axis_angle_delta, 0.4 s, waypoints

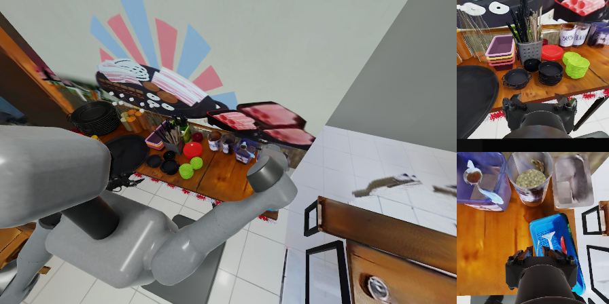R 552 -419 139, 18 2 -98, -3 -100 -2, 25. L 294 344 124, 78 -19 -59, -23 -97 0, 89. Camera 12 -367 1018, 58 20 -79, 33 -95 0

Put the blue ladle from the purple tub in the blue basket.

right position: 7.2 6.6 6.8; rotation: 0.15 -0.52 0.84 26.4; gripper: 3.4
